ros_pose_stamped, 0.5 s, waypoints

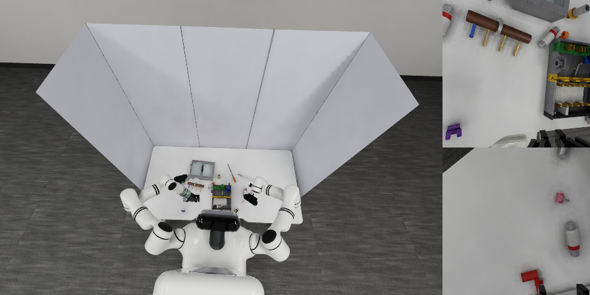R 395 -242 110, 29 -10 -95, 50 86 6, 43. L 269 156 160, -3 -38 -92, 16 -91 37, 15. Camera -82 -11 1504, 50 2 -87, 6 -100 1
right_pose: {position: {x: 0.3954, y: -0.2415, z: 0.1095}, orientation: {x: 0.263, y: 0.952, z: -0.012, w: 0.154}}
right_gripper: {position: 0.0430}
left_pose: {position: {x: 0.2688, y: 0.1559, z: 0.1601}, orientation: {x: 0.978, y: 0.074, z: -0.028, w: 0.194}}
left_gripper: {position: 0.0152}

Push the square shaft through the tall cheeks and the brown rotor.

right_pose: {position: {x: 0.4251, y: -0.2877, z: 0.0858}, orientation: {x: 0.170, y: 0.966, z: -0.051, w: 0.187}}
right_gripper: {position: 0.0433}
left_pose: {position: {x: 0.2695, y: 0.1551, z: 0.1603}, orientation: {x: 0.978, y: 0.075, z: -0.027, w: 0.193}}
left_gripper: {position: 0.0144}
